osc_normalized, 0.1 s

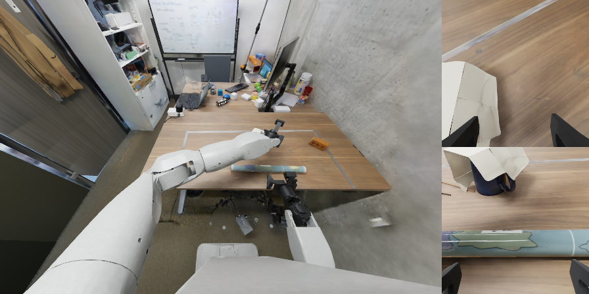R 453 -241 94, 94 1 -34, 0 -100 -3, 89. L 667 -256 158, 62 -44 -64, -57 -82 1, 59. Camera 159 60 699, 63 -1 -78, 0 -100 0

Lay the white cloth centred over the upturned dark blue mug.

[0.000, 0.000, 0.000, 0.000, 0.000, 0.000, -0.98, -0.027, 0.059, 0.080, 0.000, 0.000, 0.000, -0.32]
